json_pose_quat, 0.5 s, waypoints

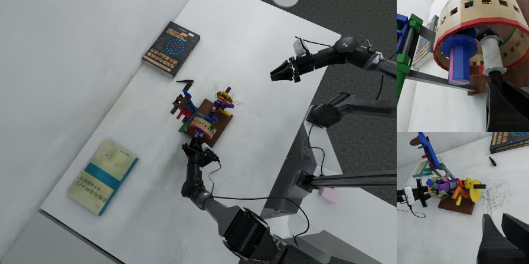R 274 -248 202, 69 51 -52, 27 -84 -46, 19. L 417 87 55, 41 -78 -47, -70 6 -71, 15. Camera 321 237 876, 13 -22 -97, -87 -49 0
{"right": {"position": [0.274, -0.248, 0.202], "rotation": [0.277, -0.872, -0.029, -0.402], "gripper": 0.019}, "left": {"position": [0.417, 0.087, 0.055], "rotation": [0.041, 0.455, -0.726, 0.514], "gripper": 0.015}}

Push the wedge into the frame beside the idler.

{"left": {"position": [0.417, 0.086, 0.048], "rotation": [0.046, 0.455, -0.724, 0.516], "gripper": 0.000}}
